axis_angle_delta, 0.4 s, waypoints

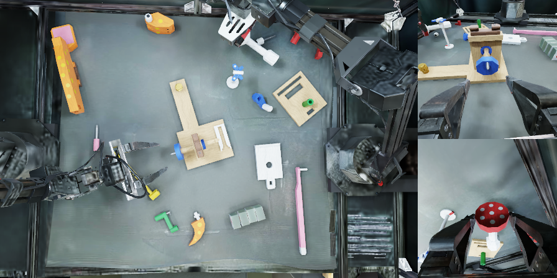R 337 -126 67, -10 -12 -99, 81 -59 -1, 51. L 2 93 77, 31 -92 -24, -95 -32 -1, 57. Camera 10 10 846, 5 -6 -100, 1 -100 6

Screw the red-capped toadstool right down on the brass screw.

right position: 0.0 0.3 0.8; rotation: 0.70 -0.69 0.17 0.8; gripper: 1.0
left position: 0.0 0.0 0.0; gripper: 5.8
